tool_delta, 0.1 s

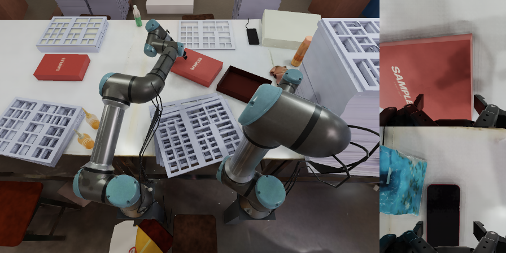R 431 918 596, 1 100 0, -100 1 -6, 87. L -62 929 1093, 51 85 15, -73 33 60, 87. Camera 984, -1 86 51, 100 1 0

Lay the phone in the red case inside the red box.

R494500498500500500501 L500500500500500500501
